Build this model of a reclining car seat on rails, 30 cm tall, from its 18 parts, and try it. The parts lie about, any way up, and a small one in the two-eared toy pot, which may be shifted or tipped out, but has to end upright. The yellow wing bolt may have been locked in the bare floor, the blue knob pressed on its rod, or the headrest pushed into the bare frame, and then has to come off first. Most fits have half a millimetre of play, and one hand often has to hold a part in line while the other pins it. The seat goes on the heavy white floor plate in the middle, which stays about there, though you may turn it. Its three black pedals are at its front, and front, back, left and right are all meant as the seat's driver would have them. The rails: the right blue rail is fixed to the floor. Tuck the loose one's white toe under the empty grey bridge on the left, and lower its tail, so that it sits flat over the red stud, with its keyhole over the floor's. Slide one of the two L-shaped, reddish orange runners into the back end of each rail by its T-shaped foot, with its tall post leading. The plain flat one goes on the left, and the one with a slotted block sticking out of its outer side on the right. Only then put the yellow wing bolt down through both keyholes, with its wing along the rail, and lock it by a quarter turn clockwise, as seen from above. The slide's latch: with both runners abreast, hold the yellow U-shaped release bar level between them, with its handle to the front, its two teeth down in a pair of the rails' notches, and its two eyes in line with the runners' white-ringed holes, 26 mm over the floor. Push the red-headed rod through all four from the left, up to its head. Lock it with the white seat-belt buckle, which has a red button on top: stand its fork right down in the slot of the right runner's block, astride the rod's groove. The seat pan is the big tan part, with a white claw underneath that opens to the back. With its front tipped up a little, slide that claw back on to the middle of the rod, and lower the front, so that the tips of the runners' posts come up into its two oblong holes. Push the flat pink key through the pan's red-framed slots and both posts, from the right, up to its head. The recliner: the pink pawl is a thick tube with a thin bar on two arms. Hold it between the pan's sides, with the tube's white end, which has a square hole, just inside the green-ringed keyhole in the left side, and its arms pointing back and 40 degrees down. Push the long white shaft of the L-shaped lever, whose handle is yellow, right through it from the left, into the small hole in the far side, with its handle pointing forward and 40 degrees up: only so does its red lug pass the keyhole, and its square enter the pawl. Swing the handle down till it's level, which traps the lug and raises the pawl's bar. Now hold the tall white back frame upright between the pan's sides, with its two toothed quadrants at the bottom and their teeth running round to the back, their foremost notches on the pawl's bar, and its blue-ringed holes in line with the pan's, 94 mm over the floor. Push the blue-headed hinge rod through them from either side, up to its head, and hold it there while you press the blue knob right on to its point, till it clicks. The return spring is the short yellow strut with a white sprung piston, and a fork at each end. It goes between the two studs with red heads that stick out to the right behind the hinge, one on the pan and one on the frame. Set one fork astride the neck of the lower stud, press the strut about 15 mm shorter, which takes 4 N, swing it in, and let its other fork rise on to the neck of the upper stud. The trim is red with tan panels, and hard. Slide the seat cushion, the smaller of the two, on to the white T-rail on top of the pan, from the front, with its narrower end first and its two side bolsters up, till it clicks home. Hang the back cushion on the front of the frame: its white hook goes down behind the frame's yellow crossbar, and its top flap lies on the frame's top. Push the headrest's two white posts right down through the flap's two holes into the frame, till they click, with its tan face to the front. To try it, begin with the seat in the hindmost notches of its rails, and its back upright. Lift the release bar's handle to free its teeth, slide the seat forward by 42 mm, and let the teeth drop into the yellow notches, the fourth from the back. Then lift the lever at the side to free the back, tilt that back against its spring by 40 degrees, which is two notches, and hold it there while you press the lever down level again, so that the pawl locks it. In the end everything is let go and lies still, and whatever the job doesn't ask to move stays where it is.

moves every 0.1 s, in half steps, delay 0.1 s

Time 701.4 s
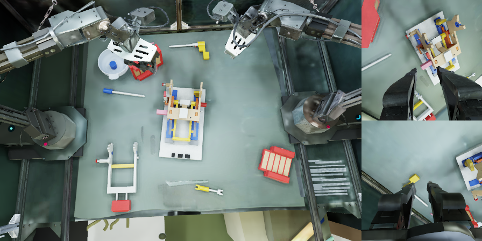C575 R538677361480597512442498418016 L473662337535594499587467463029

L497500542488456505500
L497502542488458505500
L495502544488458505500
L495502542488458505500
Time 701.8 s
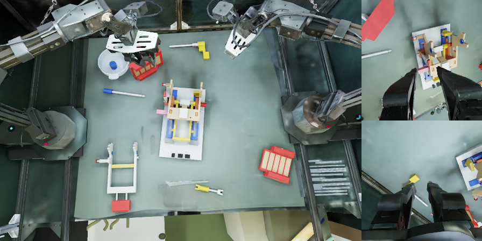C575 R538677361480597512442498418016 L472663343532595499594468490029

L495502544488456505500
L493502544490456505500
L493502544490458505500
L493502544490458505500
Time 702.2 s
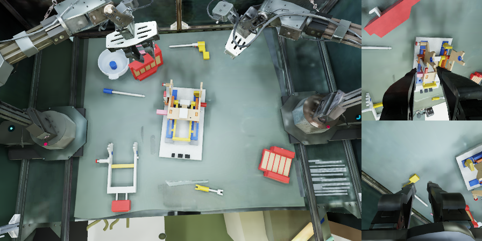C575 R538677361480597512442498418016 L471664348529596500594471517029

L491504544488458505500
L489502545490456505500
L489502545490456505500
L489502543490456505500
